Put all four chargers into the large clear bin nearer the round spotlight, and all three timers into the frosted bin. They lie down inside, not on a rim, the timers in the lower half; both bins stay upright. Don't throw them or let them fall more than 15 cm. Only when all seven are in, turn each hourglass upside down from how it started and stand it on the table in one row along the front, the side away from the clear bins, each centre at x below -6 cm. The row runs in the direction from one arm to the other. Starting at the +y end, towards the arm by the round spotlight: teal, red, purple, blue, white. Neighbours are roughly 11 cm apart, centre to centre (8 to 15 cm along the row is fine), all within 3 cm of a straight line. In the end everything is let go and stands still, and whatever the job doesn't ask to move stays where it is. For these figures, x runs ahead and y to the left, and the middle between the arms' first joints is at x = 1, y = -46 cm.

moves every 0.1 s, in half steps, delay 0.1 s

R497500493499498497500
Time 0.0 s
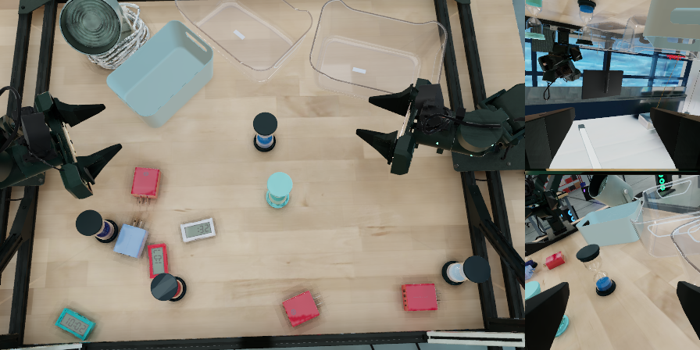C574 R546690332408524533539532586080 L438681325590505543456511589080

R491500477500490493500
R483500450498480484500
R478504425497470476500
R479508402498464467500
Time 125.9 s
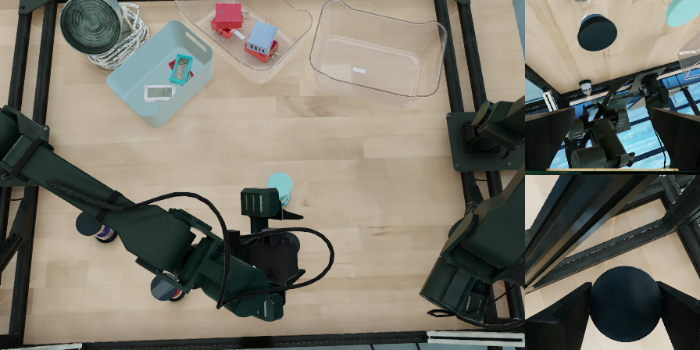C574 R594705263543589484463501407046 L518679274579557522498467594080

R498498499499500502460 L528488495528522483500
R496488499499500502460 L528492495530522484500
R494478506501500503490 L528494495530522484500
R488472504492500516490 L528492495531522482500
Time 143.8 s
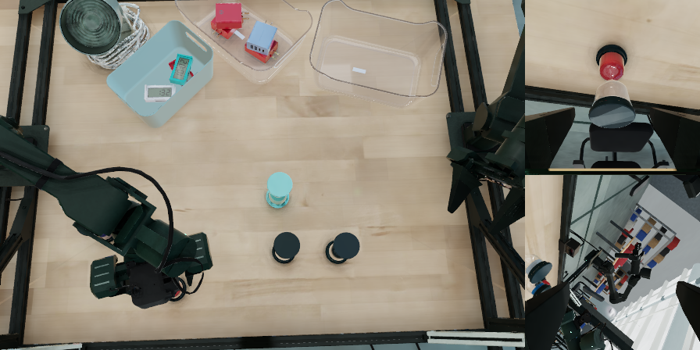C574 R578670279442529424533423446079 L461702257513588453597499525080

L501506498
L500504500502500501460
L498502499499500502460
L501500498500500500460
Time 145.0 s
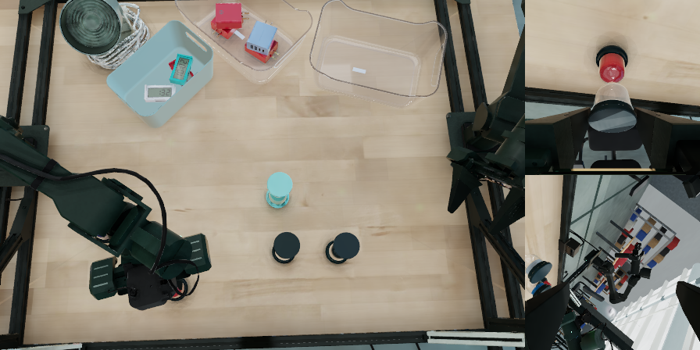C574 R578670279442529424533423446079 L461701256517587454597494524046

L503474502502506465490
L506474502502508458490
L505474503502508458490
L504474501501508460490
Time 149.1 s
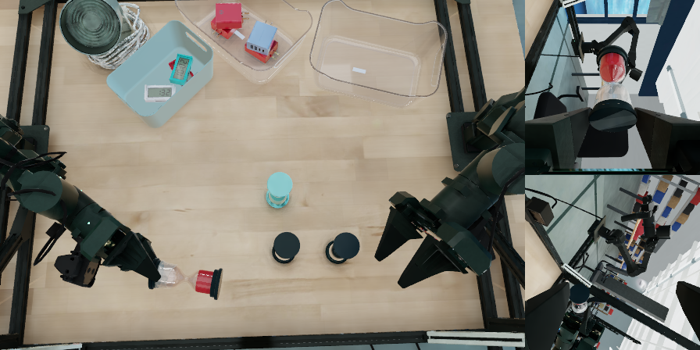C574 R538655259428527436508412453079 L464673259579500439500400500046

R371520483489514495500
R375528493491512496500
R379534501491512496500
R388538509491512496500
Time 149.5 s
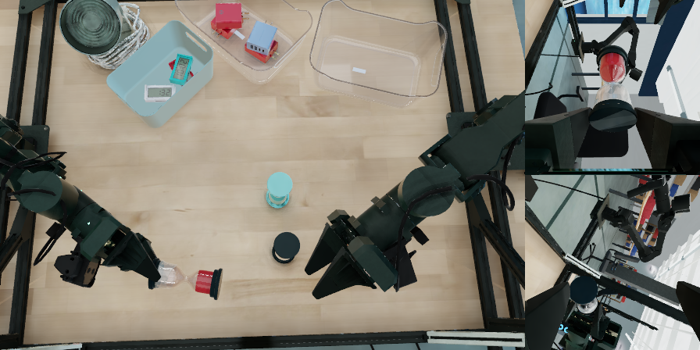C574 R513660257423526441500409459079 L464673259579500439500400500046

R402540514489510498500
R418540515492508497500
R434534516494506498500
R452526514
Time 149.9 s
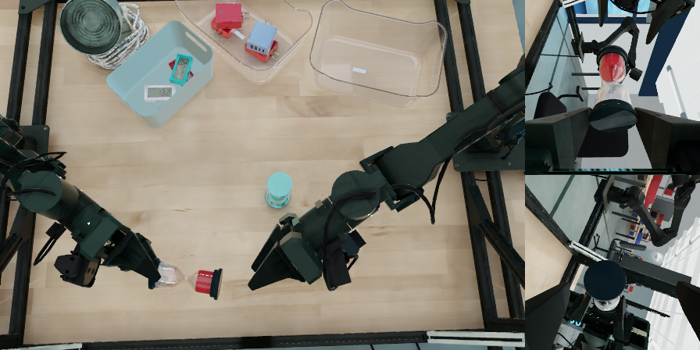C574 R494668260420525446495407465079 L464673259579500439500400500046

R473516508498502499500
R489508502
R496502502
hold
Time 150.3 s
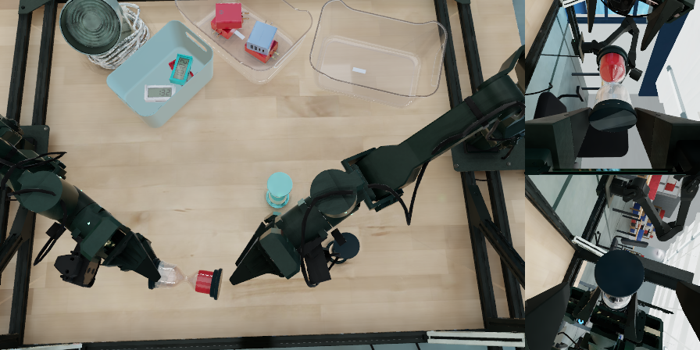C574 R489670261419524446494406466079 L464673259579500439500400500046

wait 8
R490502493
R481506485
R476504482
R475502483498502499500
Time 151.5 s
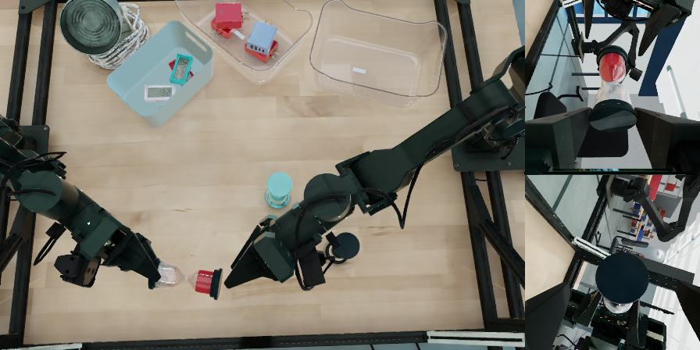C574 R487671260419525446494406466079 L464673259579500439500400500046

R475506483
R476504482
R476504482
R483502489
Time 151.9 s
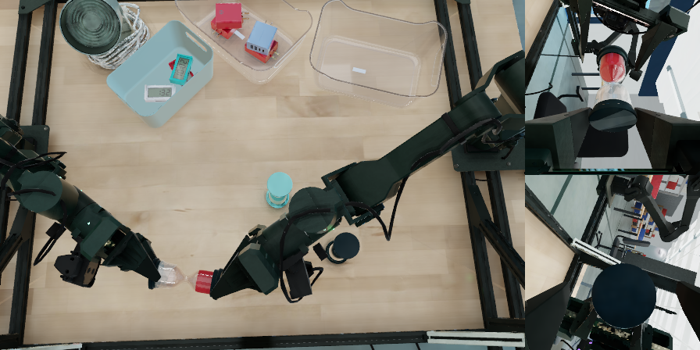C574 R483673257419525447493406466079 L464673259579500439500400500046

R491500492
R497500498500500500460
R498502499500500500460
R497498501500500500460
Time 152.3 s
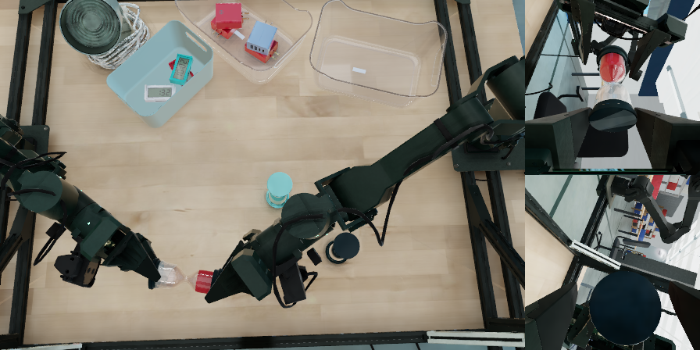C574 R481674255419525447493406466058 L464673259579500439500400500046

R499498502500500500460
R500498500500500500460
R500500500500500500460
R500498500500500500460
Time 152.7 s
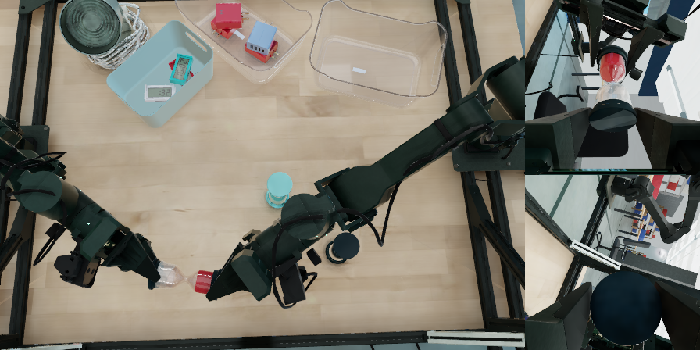C574 R480674255419525447493406466046 L464673259579500438499400500046

L502500501500500500522
L500500500500500500522
L500500500500500500519
hold
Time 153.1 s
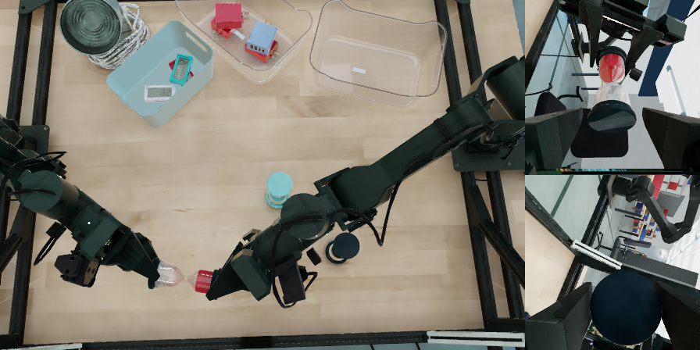C574 R480674255419526447492406466046 L464673259579500439499400500065

hold
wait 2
L490500508
L480502515
L478504519499500502500
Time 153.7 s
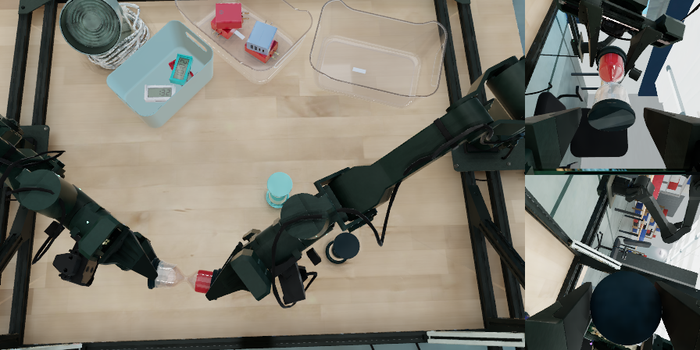C574 R480674255419526447493406466046 L464673260579499439499400500066

R491508506489508491490 L477508516493496514500
R485516512480514479490 L477506516487492523500
R480518515476518474490 L476512518484490528500
R480518515476518474490 L479512517484490528500
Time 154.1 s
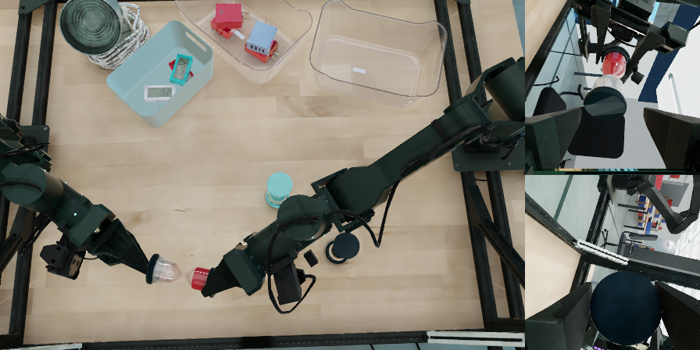C574 R478675256418528450483405475046 L459674263581504441509401506066

R481516514475518476490 L479512517484490528500
R481518514475518473490 L477514516484490528500
R481518514476518474490 L476512515484492528500
R481518514476518474490 L477514516485490526500
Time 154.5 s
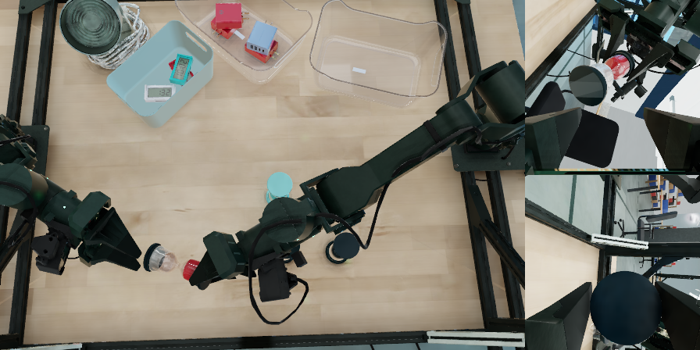C574 R475679259417535456464407495046 L454676267583513446527406519066

R481520514476518474490 L477514516485490526500
R481518514476518474490 L479512517484490528500
R480518515475518476490 L477516516484492528500
R480518515475518476490 L478514514484490528500
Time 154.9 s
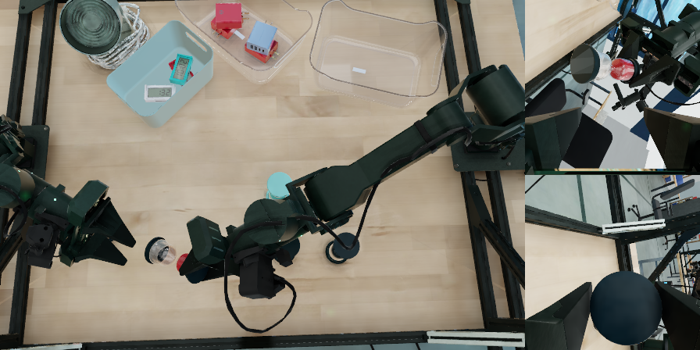C574 R471683262418542461449415515046 L450678270583523450542415531066

R481516514475518476490 L478512514485490526500
R481518514476520474490 L478516514484490528500
R481518514476518474490 L478514514484492528500
R482518512476518474490 L478514514484490528500
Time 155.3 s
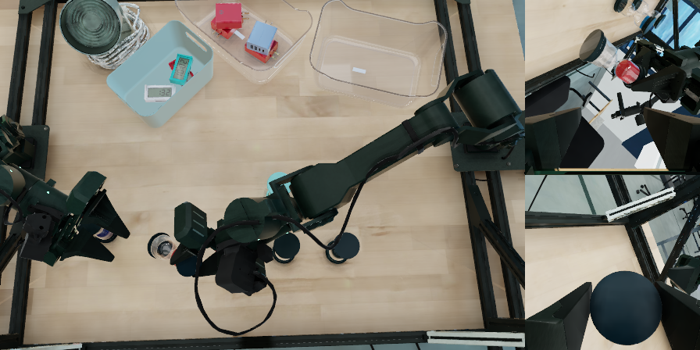C574 R467686266421550465439429536046 L446681273582533452554428544066

R481520514476518474490 L477514513485490526500
R481518514475518473490 L476514515483490525500
R483522515475518473490 L478514514482492527500
R483518515475518476490 L478514514484492528500
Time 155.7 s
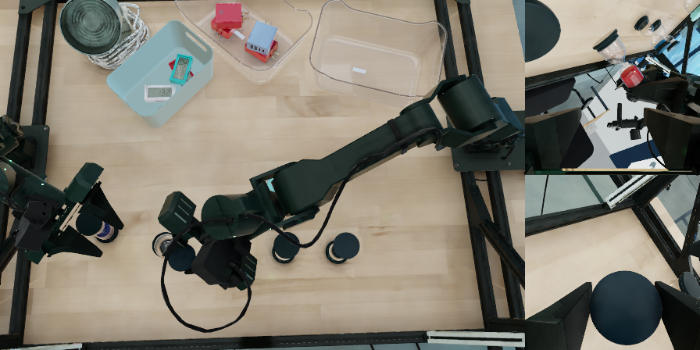C574 R463690268426558466435448555046 L441684276578542454562444555066

R484520513475518476490 L477514513484492528500
R483522510476518474490 L477512513485490526500
R483520510476518474490 L477516513484490528500
R485522512476518474490 L477514513484490528500
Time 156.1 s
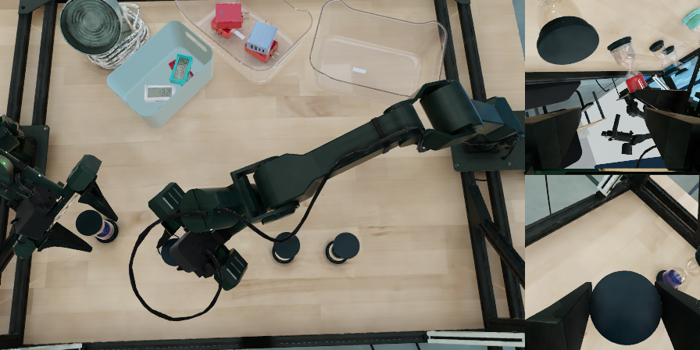C574 R460694271431564466437470571046 L437687279573551454567464565066

R484522513476518474490 L477514516484490528500
R486522510476518474490 L477514513485492526500
R488526507480514479490 L477514513485492526514
R491526506482512483490 L477514513485490526514
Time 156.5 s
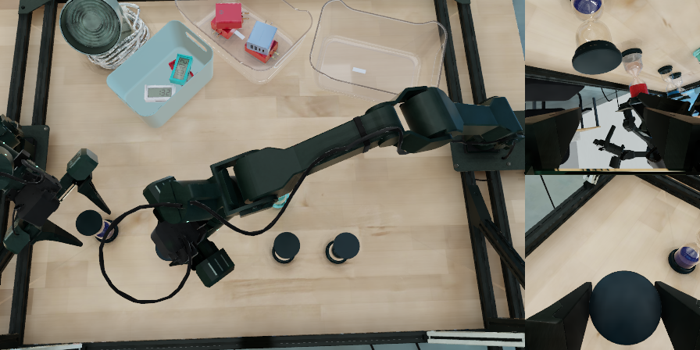C574 R458698273437569464443490581046 L433689281567558453567481572066

R495516504491506492490 L487508508490494515508
R499510502 L489506505492496512500
R499512497 L491506506493498510500
R500510500 L492504504496498507500
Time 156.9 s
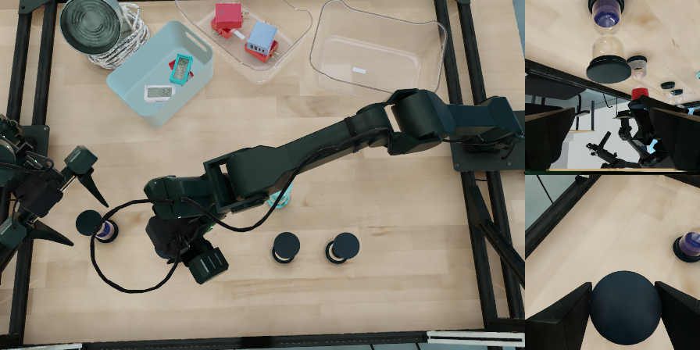C574 R457702274440571463447500585046 L429692283561562451564497576080

R500504500 L497502501
R502502501500500500517
R500502500498500499517
R502504501499500497515
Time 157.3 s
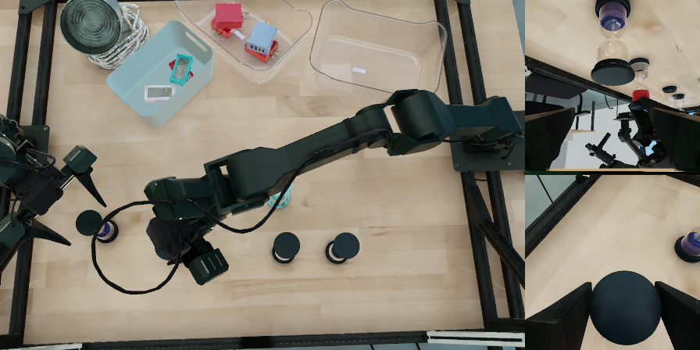C574 R457703274440571462447500585052 L429692283560563450564500577080

hold
hold
hold
hold
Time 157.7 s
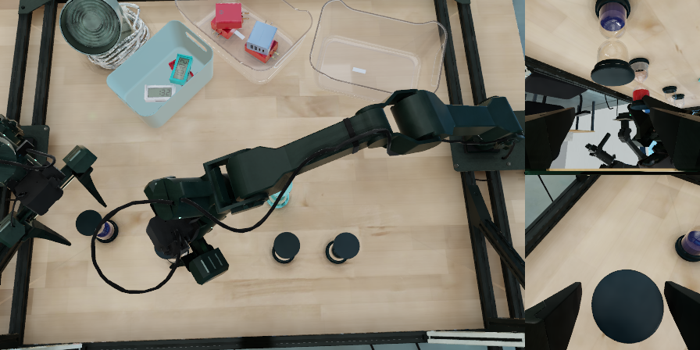C574 R457703274440571462447501585061 L429692283560563450564500577080

R504492501500500500518
R508486506500500500518
R510482507500500500512
R508482506
